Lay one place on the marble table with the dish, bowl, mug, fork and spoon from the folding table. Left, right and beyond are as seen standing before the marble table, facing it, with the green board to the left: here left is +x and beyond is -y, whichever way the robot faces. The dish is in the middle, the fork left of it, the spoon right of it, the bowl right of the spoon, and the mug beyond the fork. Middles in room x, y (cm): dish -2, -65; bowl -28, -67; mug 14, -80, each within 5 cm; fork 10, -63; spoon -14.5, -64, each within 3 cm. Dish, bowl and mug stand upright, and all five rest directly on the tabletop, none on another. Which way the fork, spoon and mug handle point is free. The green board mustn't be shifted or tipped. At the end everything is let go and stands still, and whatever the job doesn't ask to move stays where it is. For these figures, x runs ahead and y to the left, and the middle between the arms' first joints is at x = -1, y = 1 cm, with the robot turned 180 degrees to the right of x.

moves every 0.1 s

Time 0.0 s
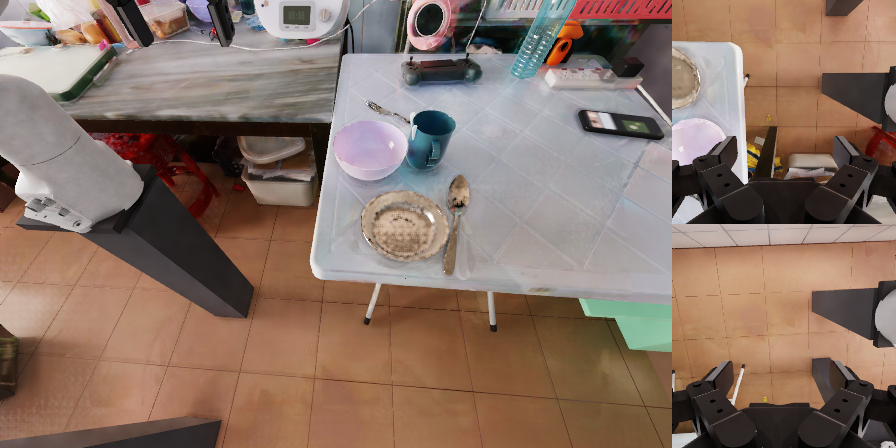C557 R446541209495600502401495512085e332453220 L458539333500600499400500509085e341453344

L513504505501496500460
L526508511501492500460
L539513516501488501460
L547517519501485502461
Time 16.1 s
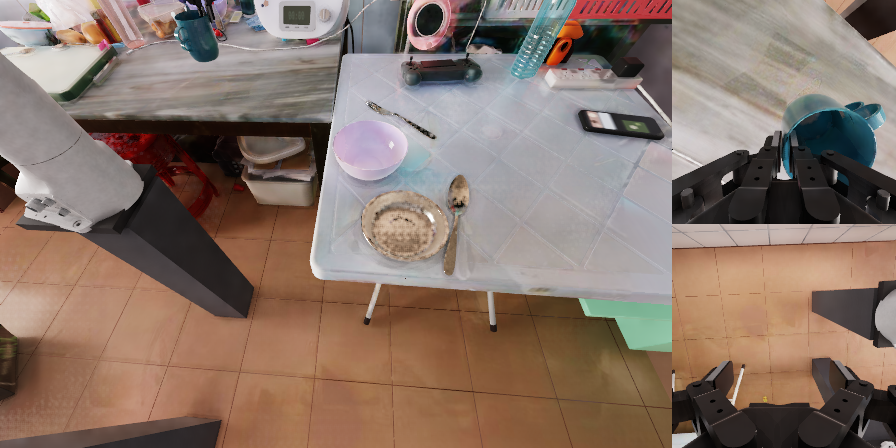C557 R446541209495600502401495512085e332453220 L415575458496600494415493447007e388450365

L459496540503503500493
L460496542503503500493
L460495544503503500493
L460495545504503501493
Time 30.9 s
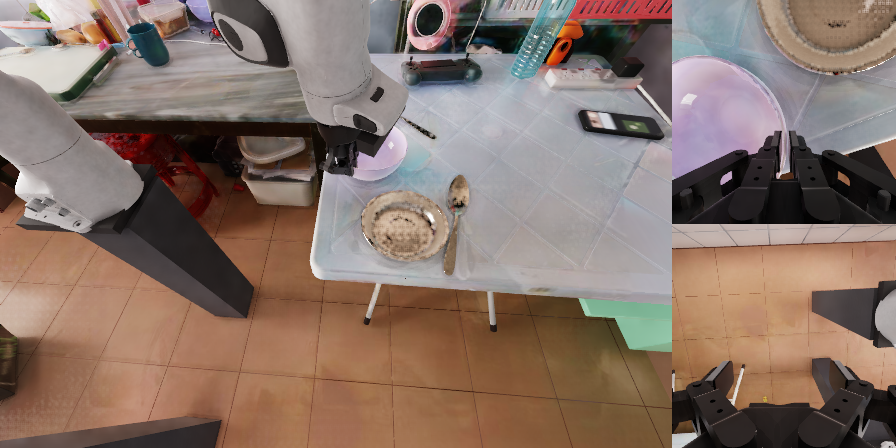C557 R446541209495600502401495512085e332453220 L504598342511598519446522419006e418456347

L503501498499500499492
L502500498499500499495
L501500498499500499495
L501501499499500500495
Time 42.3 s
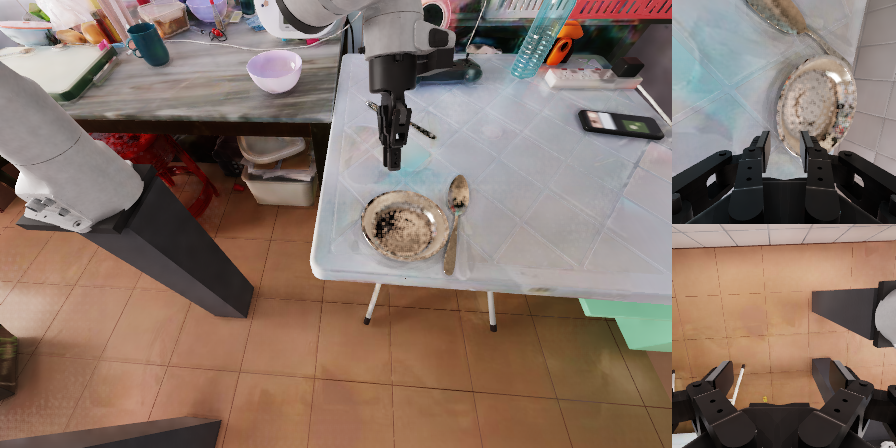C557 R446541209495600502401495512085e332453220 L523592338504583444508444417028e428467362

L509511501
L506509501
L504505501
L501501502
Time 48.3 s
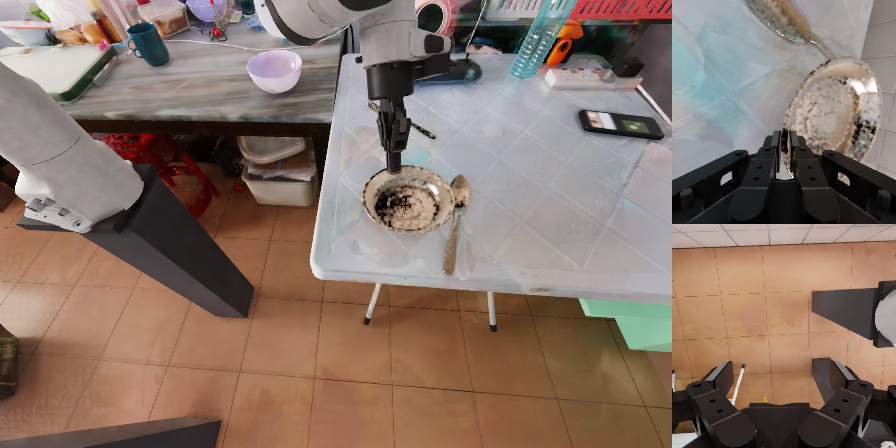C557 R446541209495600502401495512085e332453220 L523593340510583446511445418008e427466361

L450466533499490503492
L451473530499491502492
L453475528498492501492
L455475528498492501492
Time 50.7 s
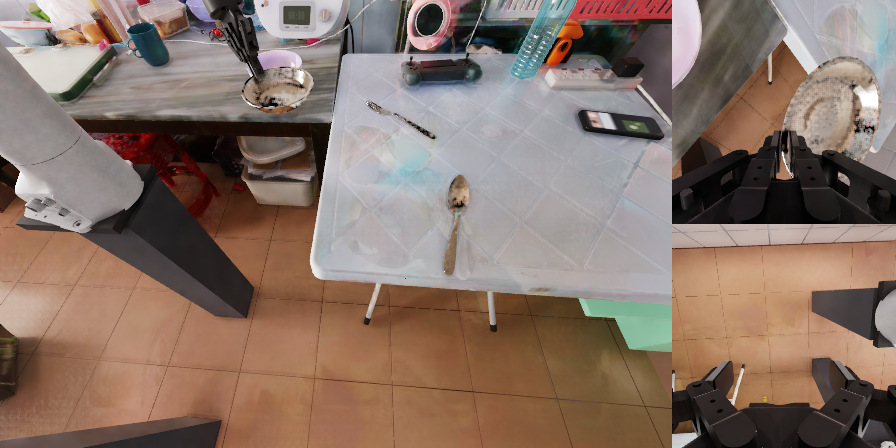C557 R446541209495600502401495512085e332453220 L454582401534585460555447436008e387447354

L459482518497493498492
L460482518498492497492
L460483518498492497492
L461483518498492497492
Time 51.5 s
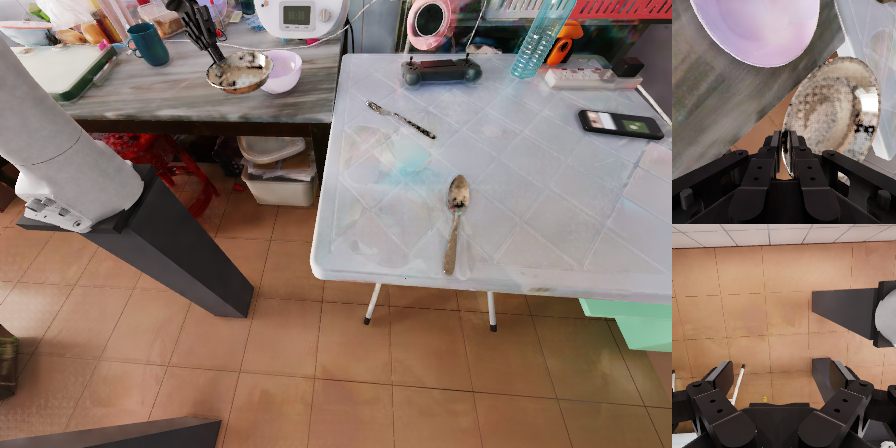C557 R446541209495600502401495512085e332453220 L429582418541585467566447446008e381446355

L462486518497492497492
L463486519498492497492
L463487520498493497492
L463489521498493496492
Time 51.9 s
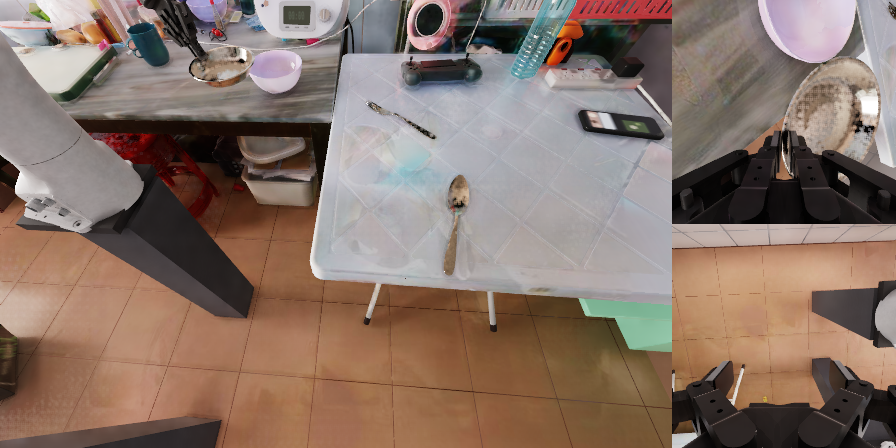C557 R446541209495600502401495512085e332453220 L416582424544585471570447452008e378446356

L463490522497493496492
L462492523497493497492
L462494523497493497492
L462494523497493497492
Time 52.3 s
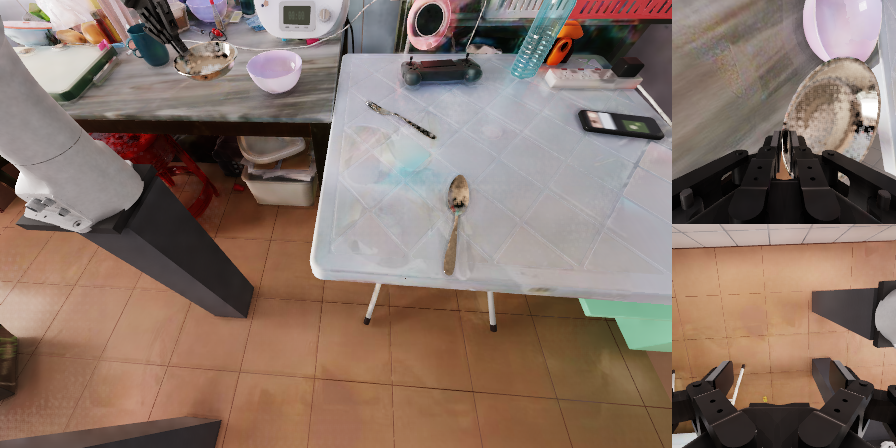C557 R446541209495600502401495512085e332453220 L403582431547585475574447459008e376447359

L462495523497493497492
L461495523497493497492
L461495523497493497492
L461497523498493497492
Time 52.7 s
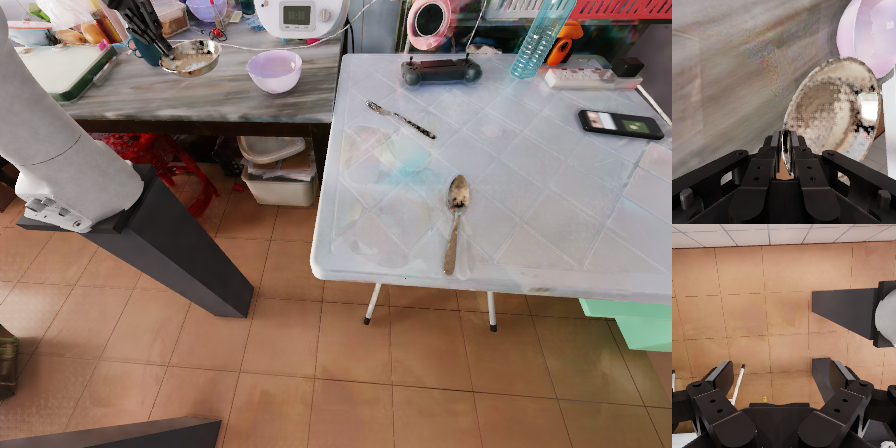C557 R446541209495600502401495512085e332453220 L390584437549585479578447466008e376449365

L461498523498493497492
L462500522498493496492
L467508521498492496492
L472516520498491495492
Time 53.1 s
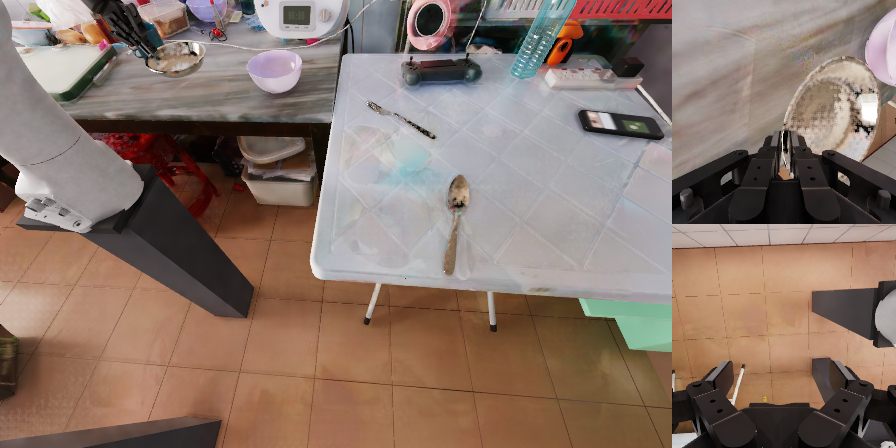C557 R446541209495600502401495512085e332453220 L377588442549585483581448472008e375451372

L477523519498491495492
L487516515499494495492
L494517514499497496492
L500515513500498496492
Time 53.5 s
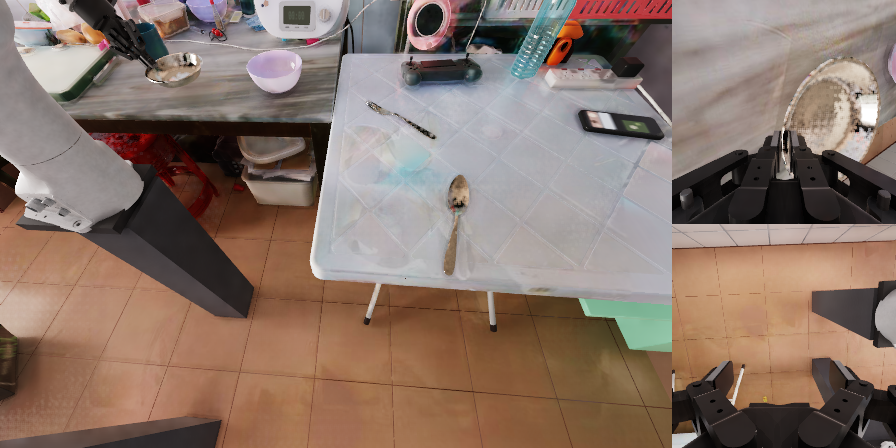C557 R446541209495600502401495512085e332453220 L371596444551585484582447478008e375456381

L503515512501499496492
L503513512501499496492
L503511511501499497492
L503508512502499497492
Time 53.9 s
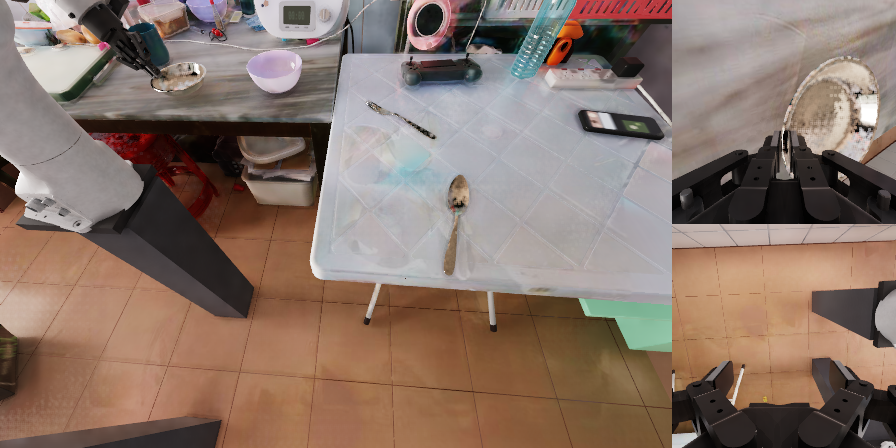C557 R446541209495600502401495512085e332453220 L370603444552584483581446478008e376459387

L503504512502499497492
L504501512502499497492
L504499512502498497492
L505499512502498497492
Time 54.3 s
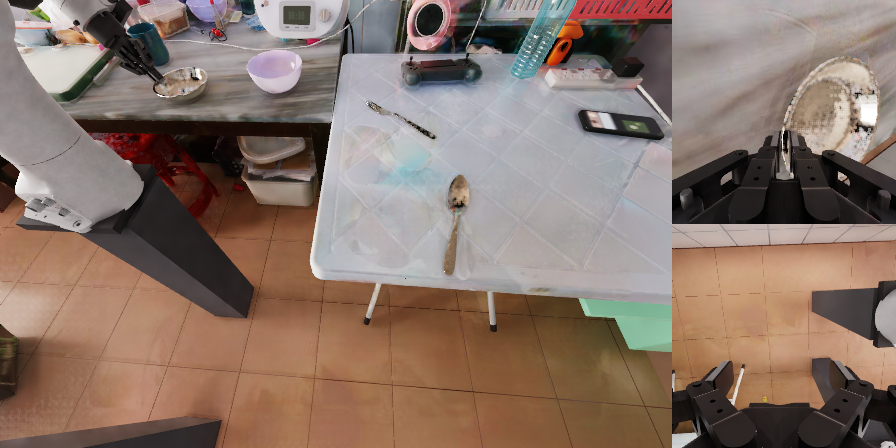C557 R446541209495600502401495512085e332453220 L370606444552584483581446478008e377461390

L505500512502498497492
L506498511502499497492
L506497511502499498492
L505497510
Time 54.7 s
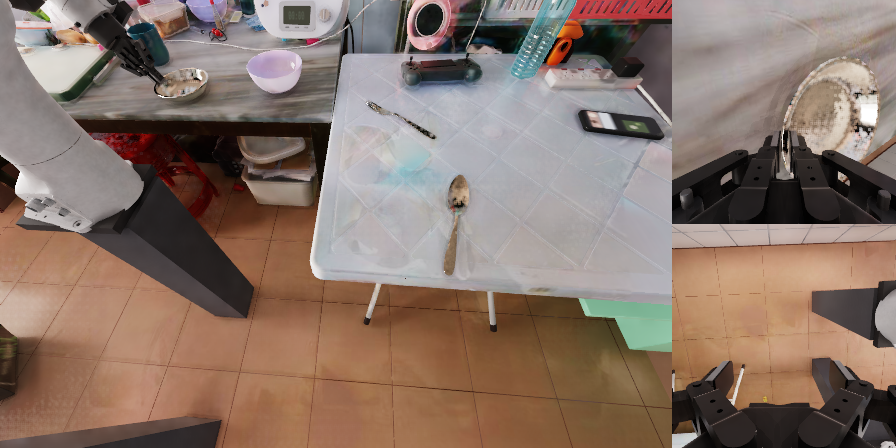C557 R446541209495600502401495512085e332453220 L370607445552584484581445478008e377462390

L505497510
L505497510
L505497510
L505497509
L504497506
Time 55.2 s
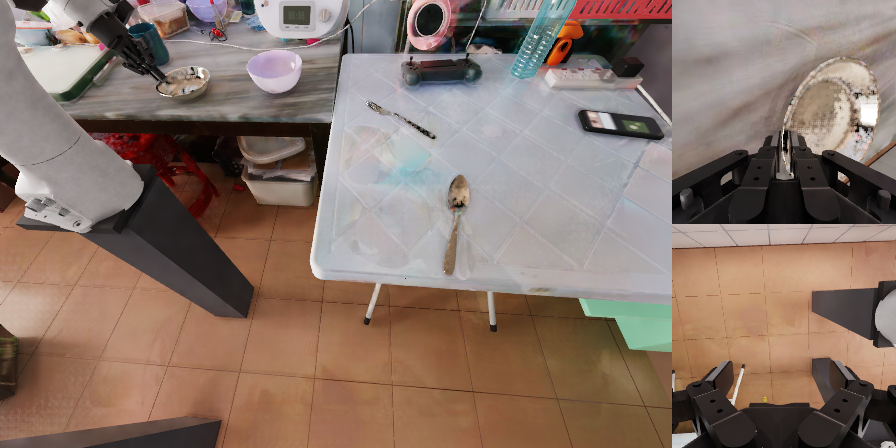C557 R446541209495600502401495512085e332453220 L371607447553584485581445478008e377462391

L502497503
L501497501
L501497499
L501497499
L501497499
L501497499
L501497499
L501497499
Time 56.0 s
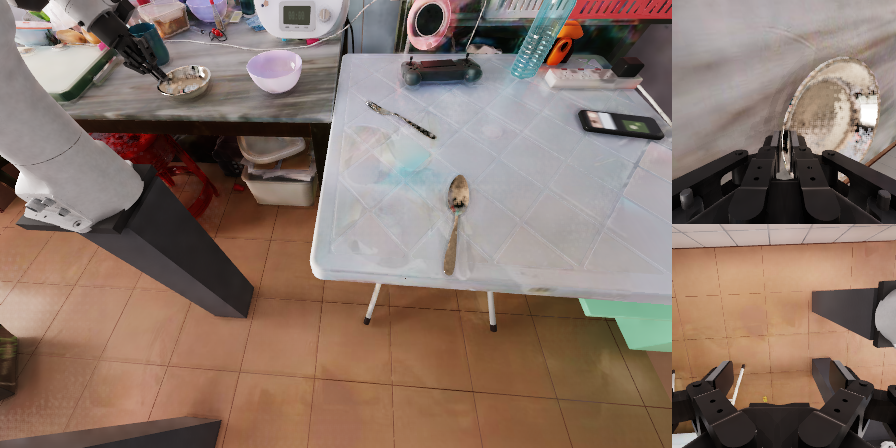C557 R446541209495600502401495512085e332453220 L371606447553583486580445478008e377462391

L501498499
L500498499
L500498499
hold
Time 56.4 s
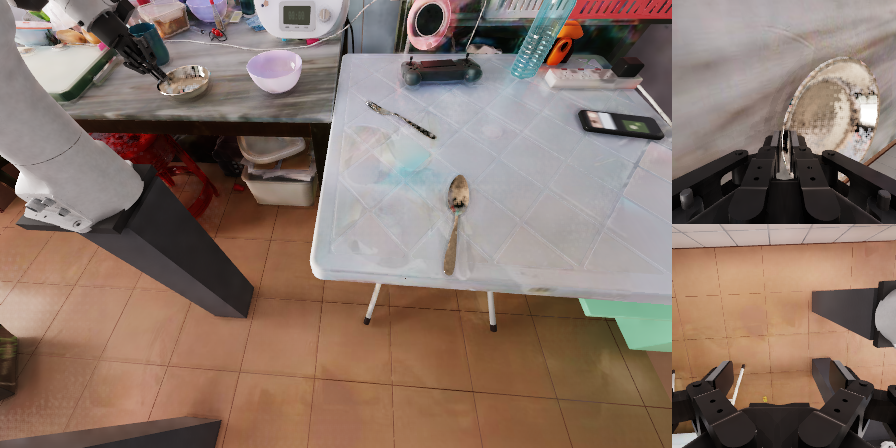C557 R446541209495600502401495512085e332453220 L371606447554583485580444478008e377462391

hold
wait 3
L500497500500500500522
L499496500500500500522
L490476502500500500521
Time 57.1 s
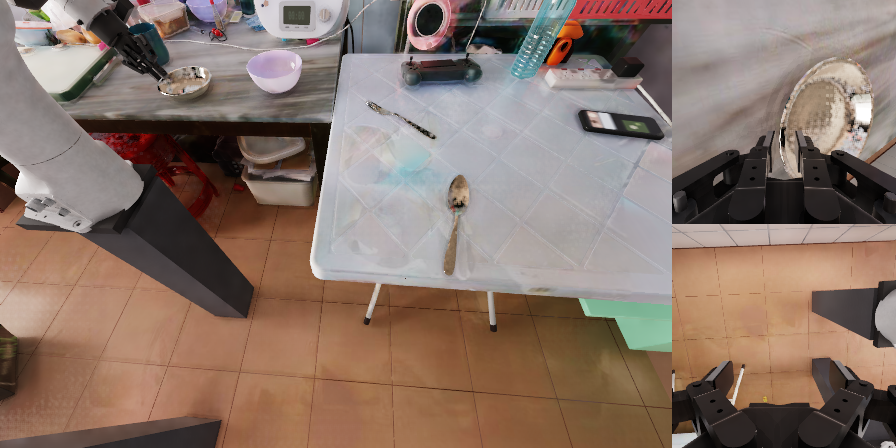C557 R446541209495600502401495512085e332453220 L371605448554583486580444478023e377461390

L482457503500500500511
L496448496500500502500
L514446489500499504500
L534461481499499505500
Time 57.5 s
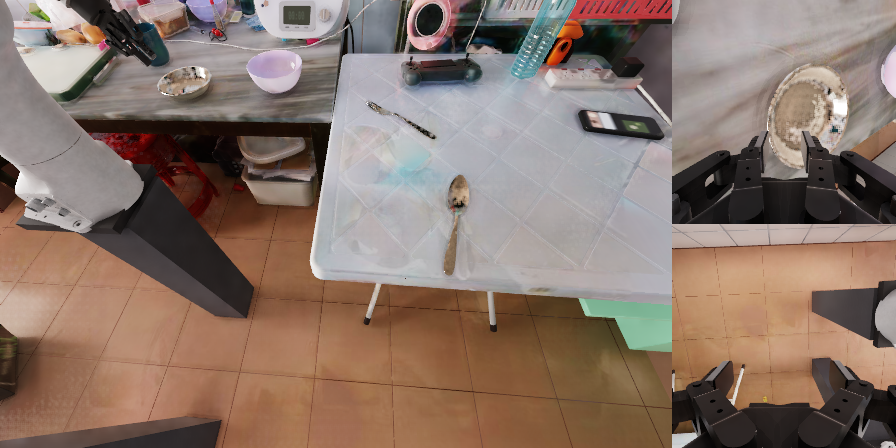C557 R446541209495600502401495512085e332453220 L370592449554583487580444476030e375456382

L547476474499500506500
L547489471499499507500
L544496471500499508492
L541498472500499508492
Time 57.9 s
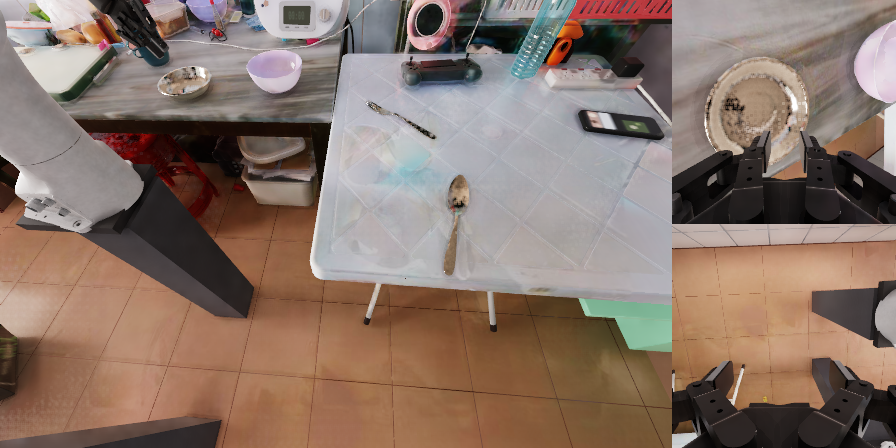C557 R446541209495600502401495512085e332453220 L385586442552584485580446476024e376450370

L540497474501499508495
L539496475502498508500
L539495475502498508500
L539495475502498508500
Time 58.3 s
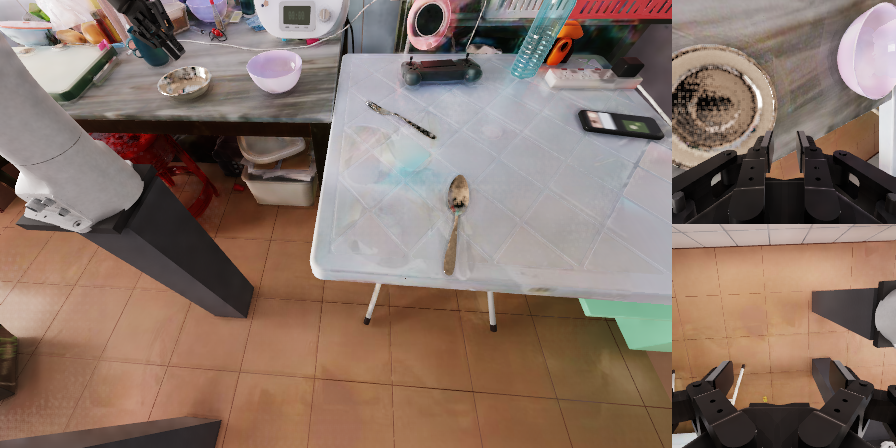C557 R446541209495600502401495512085e332453220 L399585436549586485582448475022e376448361

L539495475502498508500
L538496476503498508500
L538496477503498508500
L537496477503498508500
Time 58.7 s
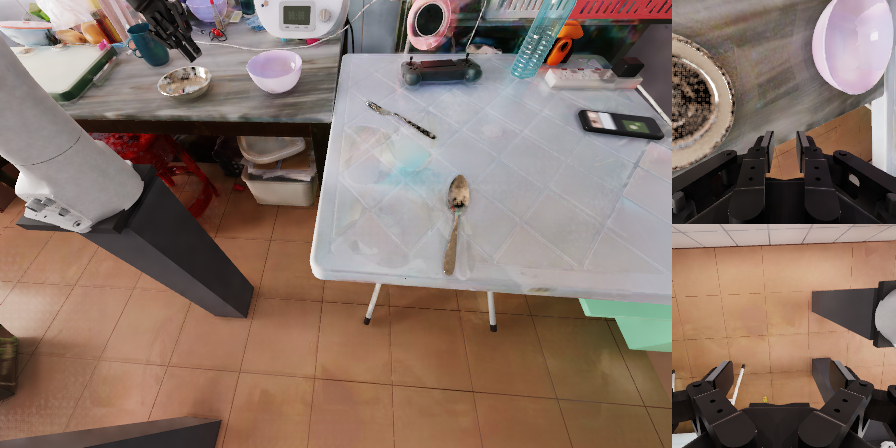C557 R446541209495600502401495512085e332453220 L411584429546587485583451474022e376446355

L538496477503498508500
L537497477504498508500
L537497477504497507500
L537498477504497507500
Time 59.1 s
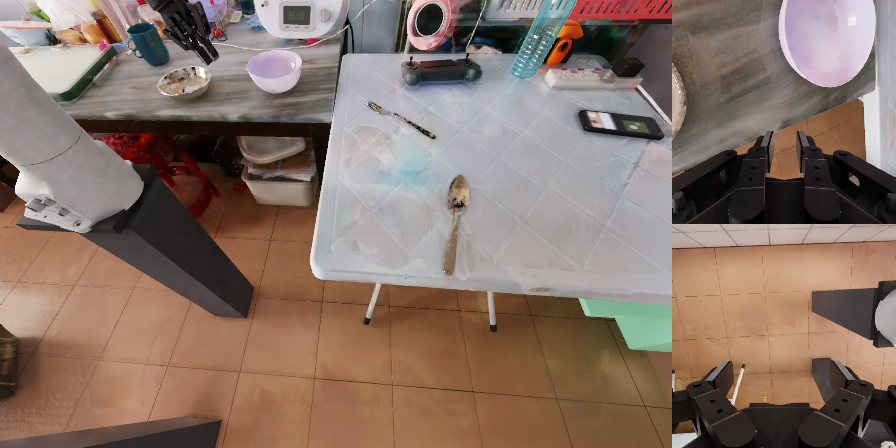C557 R446541209495600502401495512085e332453220 L425582421541590485586456472022e376445349

L538498477504497506500
L538498477504497506500
L539498477504497506500
L538498478504496506500
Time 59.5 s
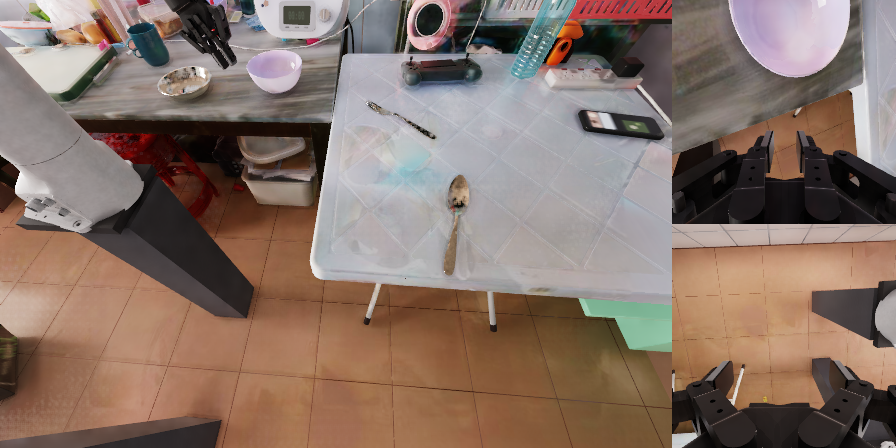C557 R446541209495600502401495512085e332453220 L438582414537592485587460471022e377445346

L539499478504496505500
L539499478504496505500
L538500478504497505500
L538500477504497505500
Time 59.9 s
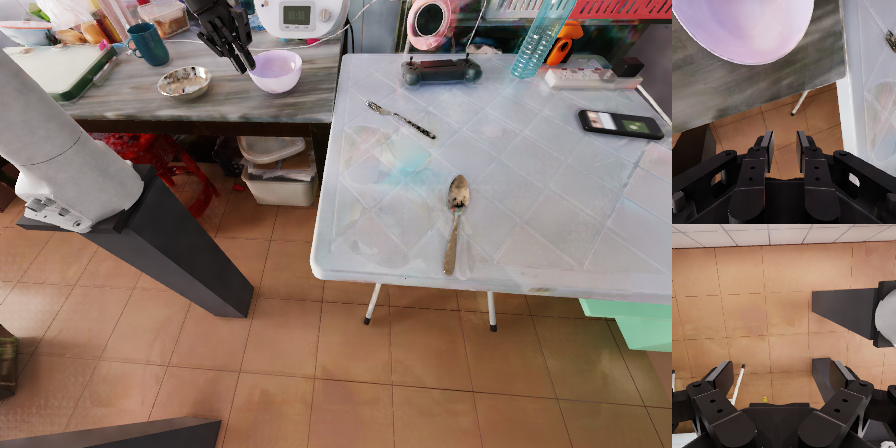C557 R446541209495600502401495512085e332453220 L448581407534593486588464471022e379445344

L539501478504497505500
L540501479504497505500
L541502480504497505500
L542503480505497505500
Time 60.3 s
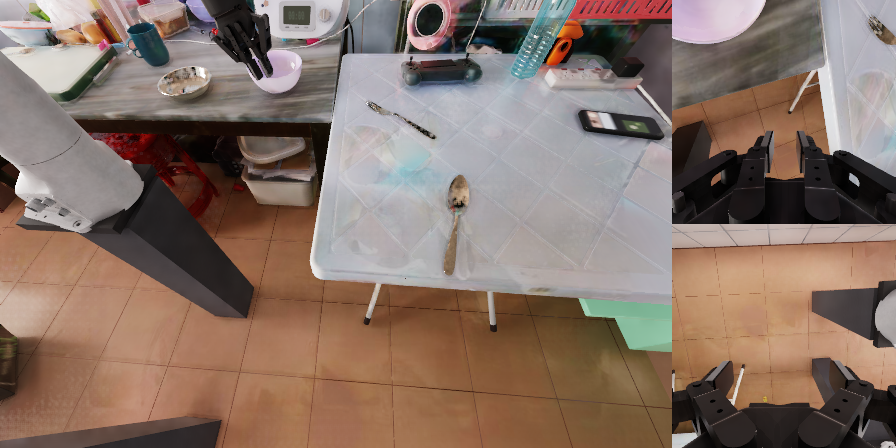C557 R446541209495600502401495512085e332453220 L461580396530594488590467470022e381445342

L543505481504498505500
L544506480504498505500
L545507480504498505500
L545507480504498505500
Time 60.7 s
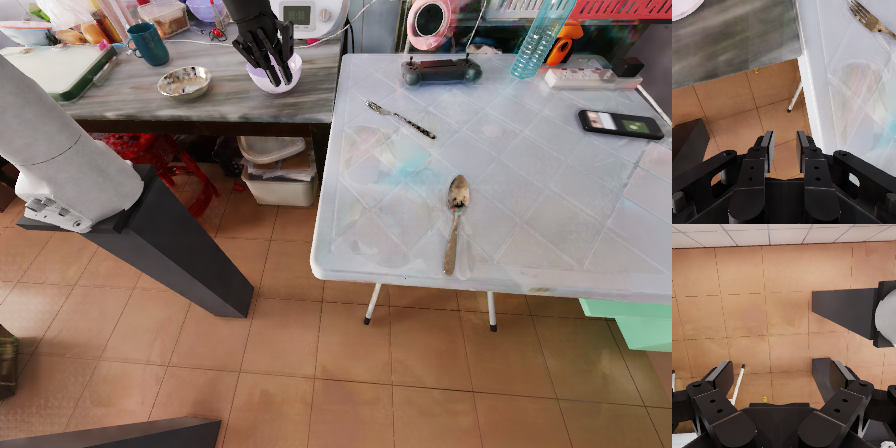C557 R446541209495600502401495512085e332453220 L472580388526596489591472469022e385446343

L546507478504498504500
L547507477503498504500
L547508476503498503500
L548508476503498503500
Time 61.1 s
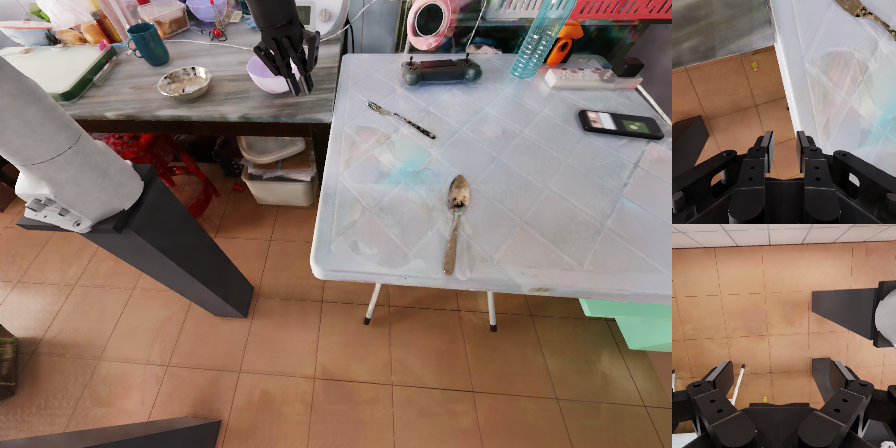C557 R446541209495600502401495512085e332453220 L483580380521597491592477468022e391446345

L548509475503498503500
L549509474503498503500
L549509472502498502500
L550509471502498502500
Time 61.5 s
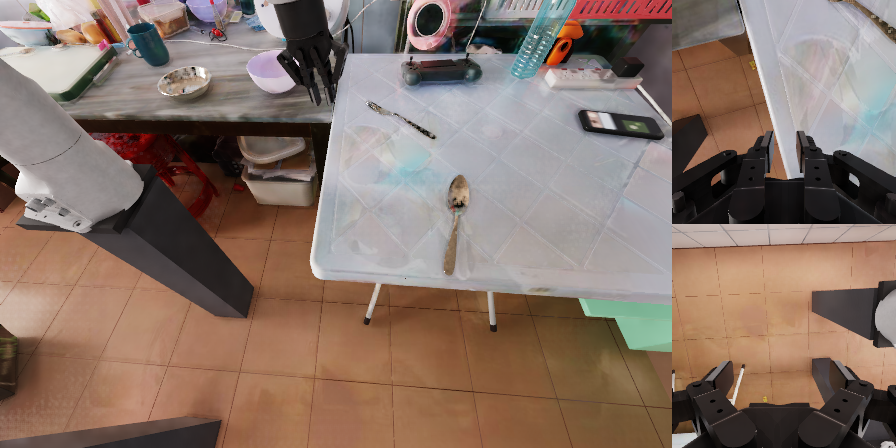C557 R446541209495600502401495512085e332453220 L494581372517598493593481467022e398448347

L549510470501498502500
L549510469501498503500
L548510467501498503500
L547510467501498503500
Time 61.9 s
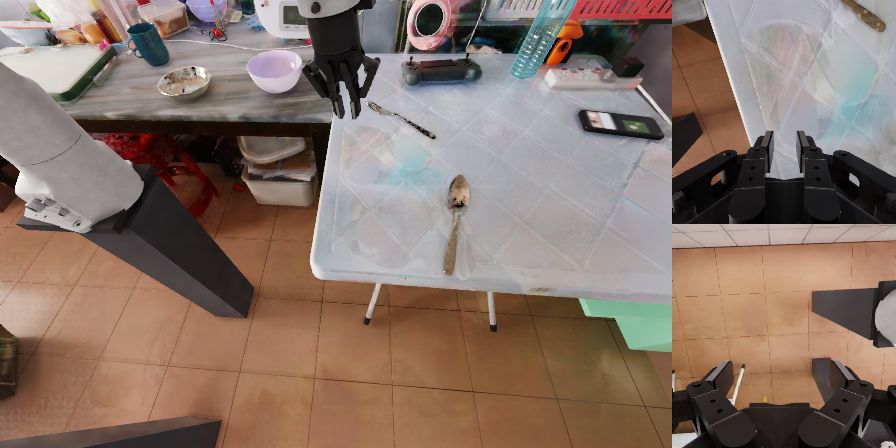C557 R446541209495600502401495512085e332453220 L506582362515599495593484467022e406451349

L546510467501498503500
L546511468501498504500
L546511469501498504500
L546512469501498504500
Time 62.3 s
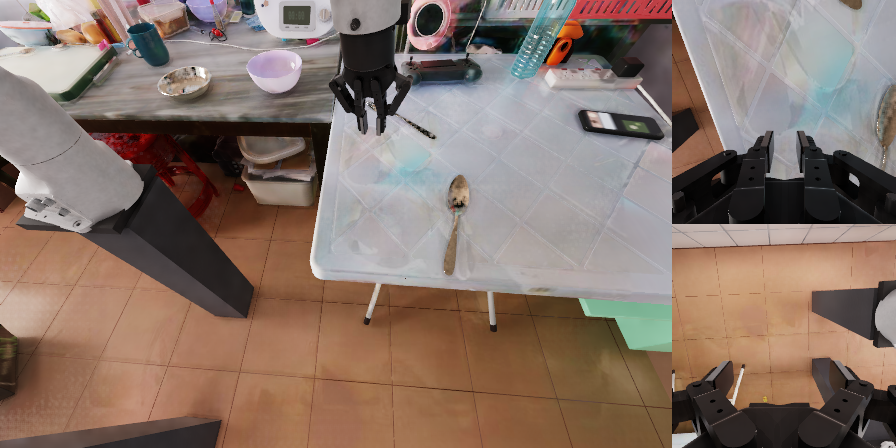C557 R446541209495600502401495512085e332453220 L516584351511599496593488466022e414455350

L546513469501498503500
L546513468501498503500
L546513468501498503500
L546514467502498504500
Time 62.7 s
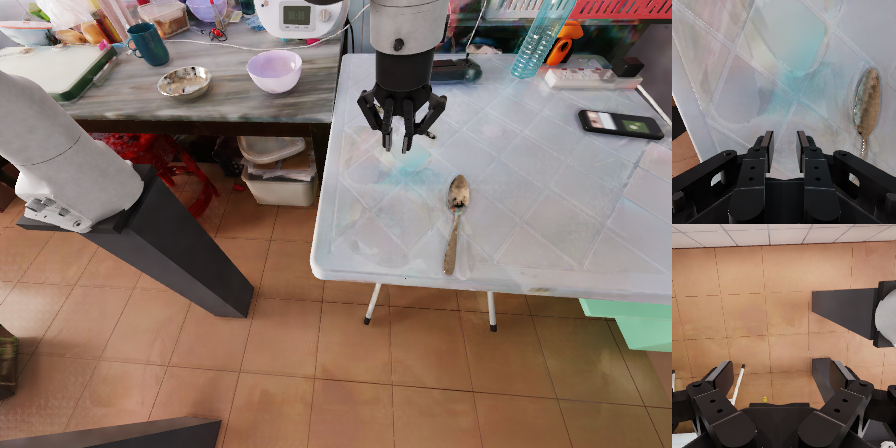C557 R446541209495600502401495512085e332453220 L526585341508600496594491466022e423460348

L546514467502499504500
L546514467502498503500
L546515467502498503500
L546515467502498503500
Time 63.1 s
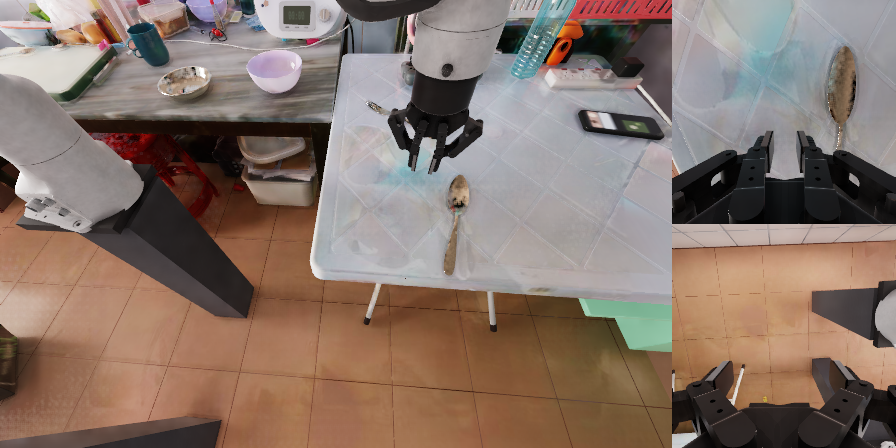C557 R446541209495600502401495512085e332453220 L536587331504600497593495465022e431466346

L545518468502498503500
L543520471502498503500
L539521476502498502500
L534520481502497501500
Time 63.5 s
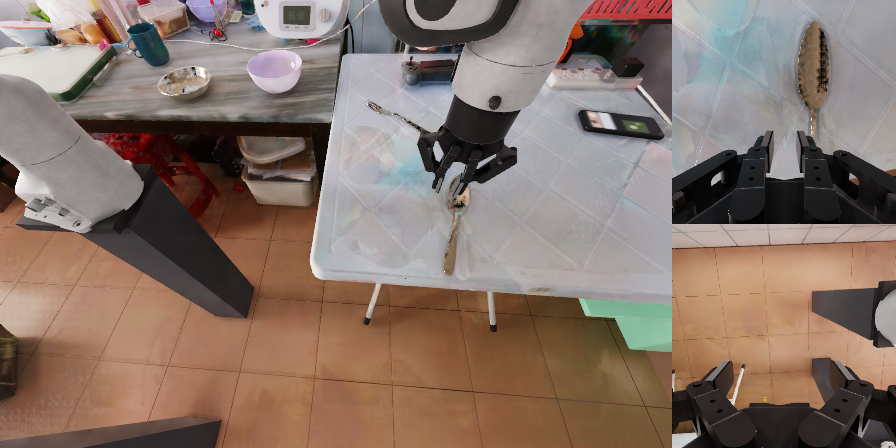C557 R446541209495600502401495512085e332453220 L545591321500600498593499464022e439474342

L527517488502497501500
L521517494502497500500
L517517497502497500500
L514517499502497499500
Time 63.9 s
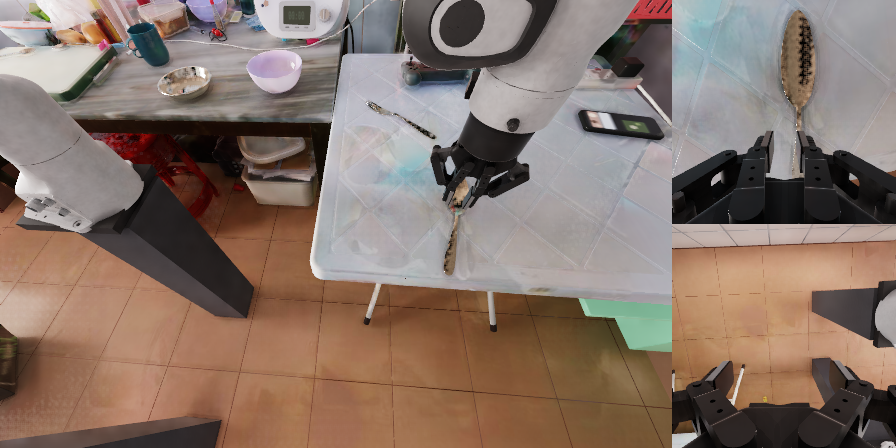C557 R446541209495600502401495512085e332453220 L549595318499600499593500464022e444480340

L512517499502497499500
L511516499502497499500
L511515499501497499500
L511515499501497499500
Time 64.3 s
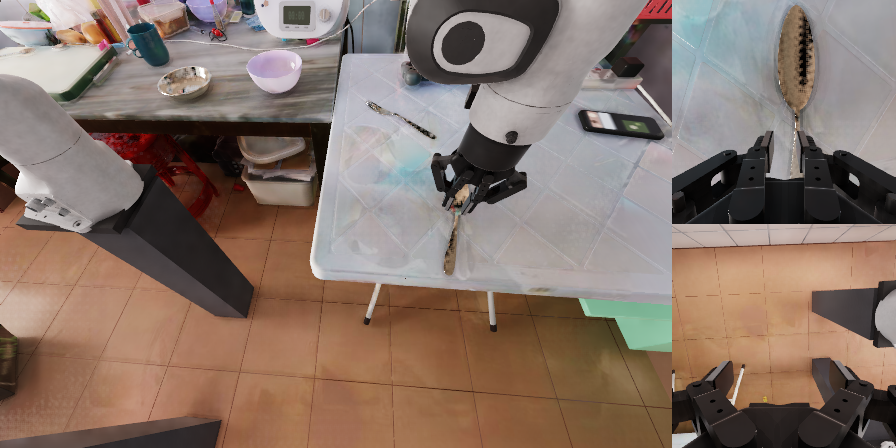C557 R446541209495600502401495512085e332453220 L549598318498600499593501464022e445482340

L511514499501497499500
L510511499501497498500
L510508499501498498500
L509506499501498498500
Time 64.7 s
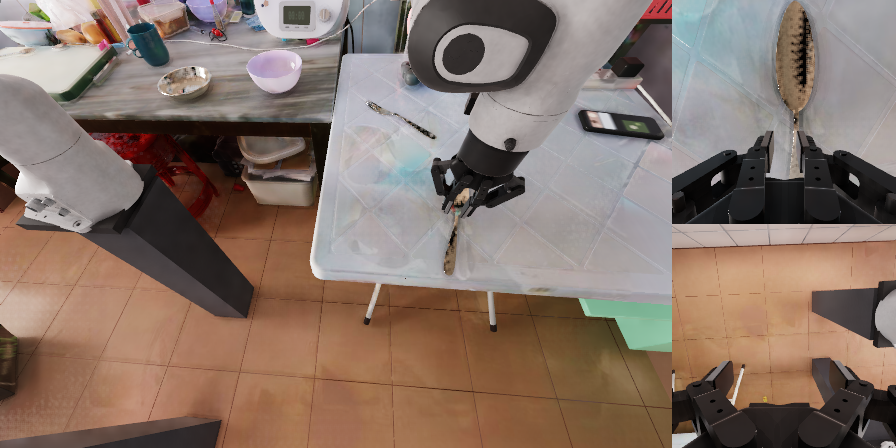C557 R446541209495600502401495512085e332453220 L550600318498600499593502464022e446484339

L509505500502498498500
L509505500502497498500
L508505500501497498500
L507505500
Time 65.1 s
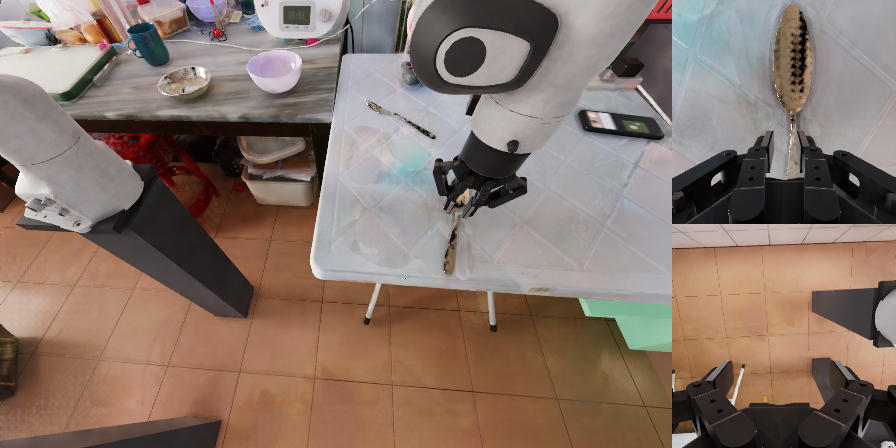C557 R446541209495600502401495512085e332453220 L551600318498600500594501465022e447484339

L506504500
L505503500
L503501499
hold
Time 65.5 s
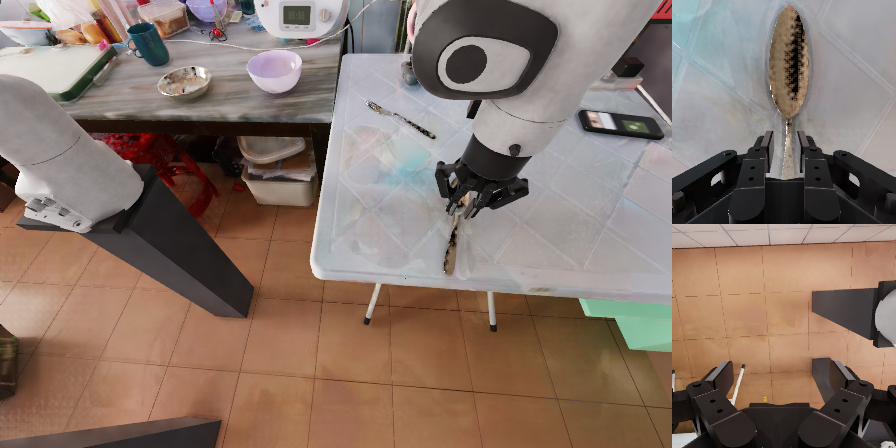C557 R446541209495600502401495512085e332453220 L552601318499600500594501467022e447486339

hold
hold
hold
hold
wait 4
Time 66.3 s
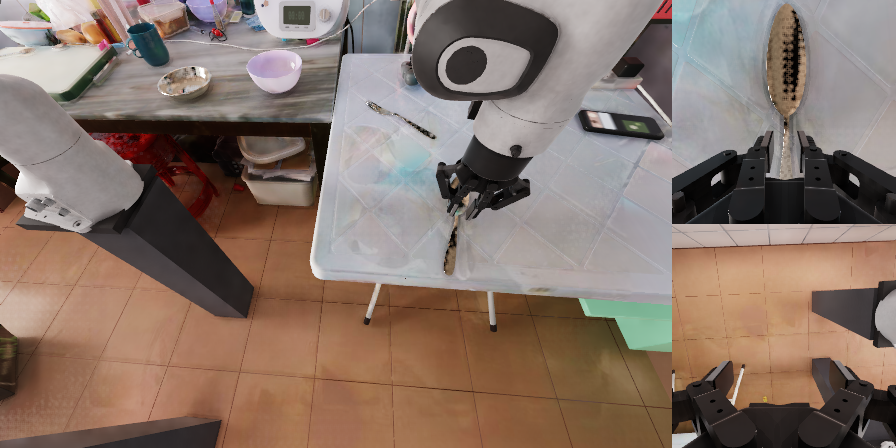C557 R446541209495600502401495512085e332453220 L552601317500600500594500466022e447486339

L498499501
L501504502
L503508503
L503510502
L503512501
L503512501
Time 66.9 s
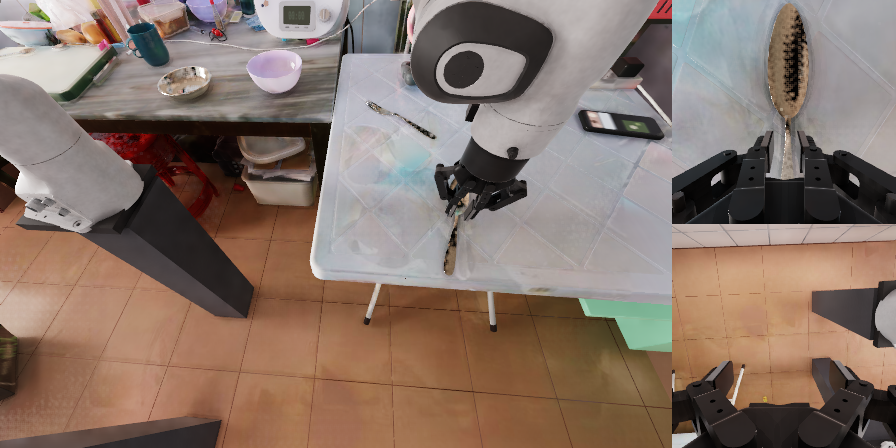C557 R446541209495600502401495512085e332453220 L552603318499600500594500467022e448486339

L504511501
L504511501
L504512501
L505513501
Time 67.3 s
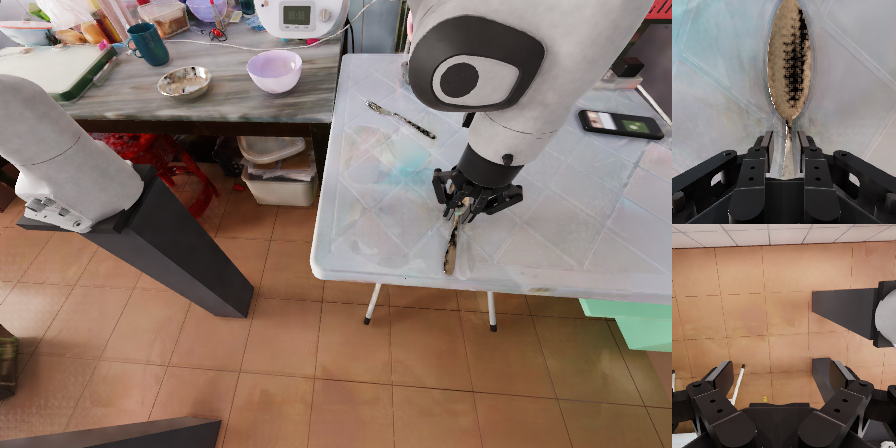C557 R446541209495600502401495512085e332453220 L552605318499600499594500467022e448488340

L505514502
L505511502
L505509502
L506506503
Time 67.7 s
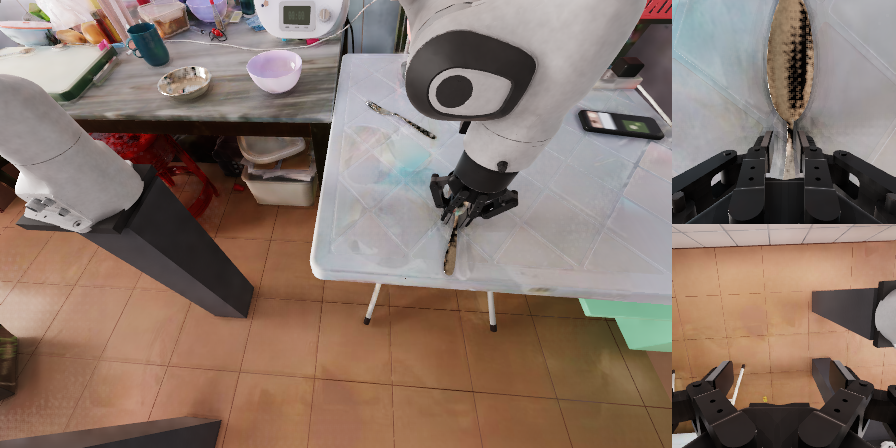C557 R446541209495600502401495512085e332453220 L551608317499600499594500467022e449489340

L506504503
L506503503
L506504503
L505504502501500500478
L504505501501500500478
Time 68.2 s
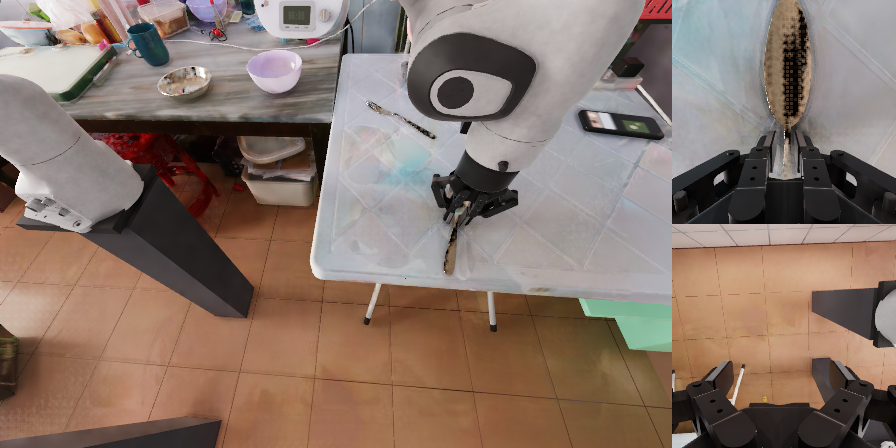C557 R446541209495600502401495512085e332453220 L552608318500600499594500467013e449490340

L502503500501501500482
L501502499501501500491
L499502499501501501491
L499502499501501501491
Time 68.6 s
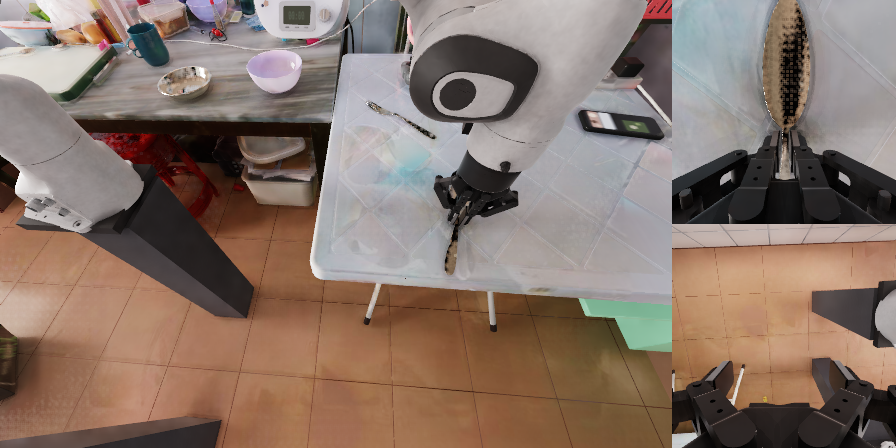C557 R446541209495600502401495512085e332453220 L553608318500600500594500467009e450490339

L498502499
L498502499
L497502499
L497502500
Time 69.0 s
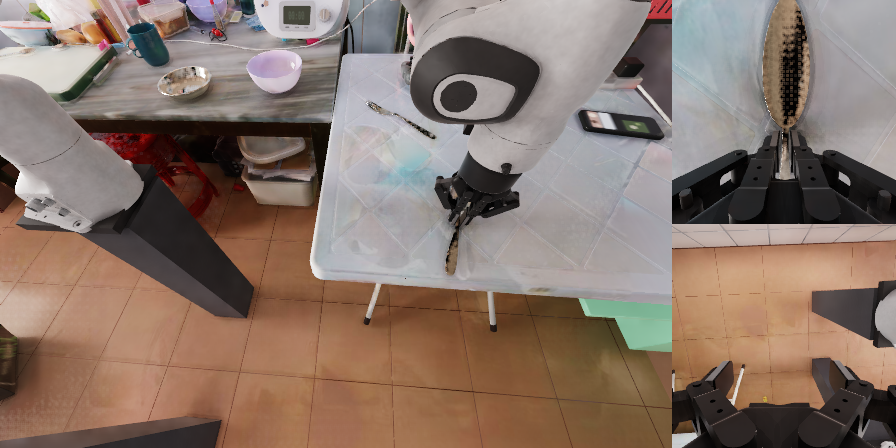C557 R446541209495600502401495512085e332453220 L554608318500600500594500467009e450490339

L497502500
L497502500
L497502500
L497502500
L497502500
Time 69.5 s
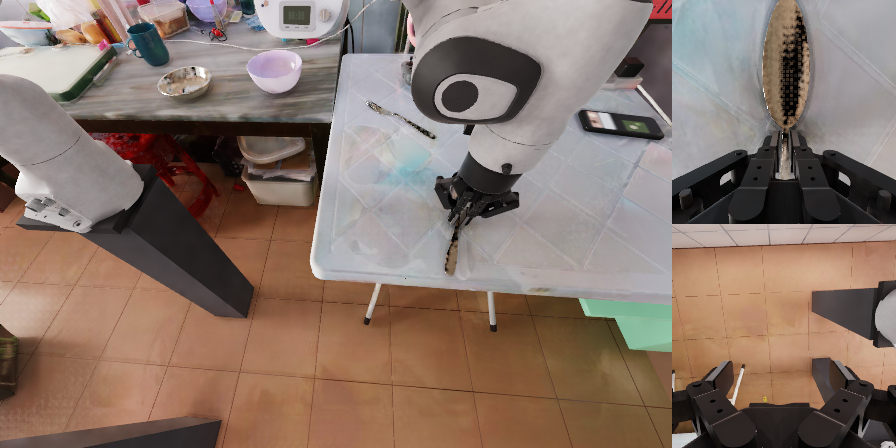C557 R446541209495600502401495512085e332453220 L553608318500600500594500467009e450491339

L498502500
L498502500
L497480501
L497458503
L488447518499499500491
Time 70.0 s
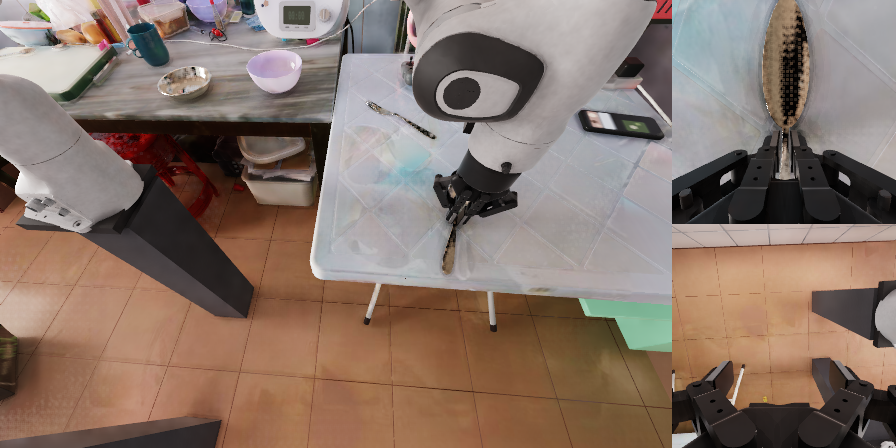C557 R446541209495600502401495512085e332453220 L552607319498600501594502466009e449489339

L482438532499498498491
L474445543499497498491
L466456548499497499491
L462467547499497499491
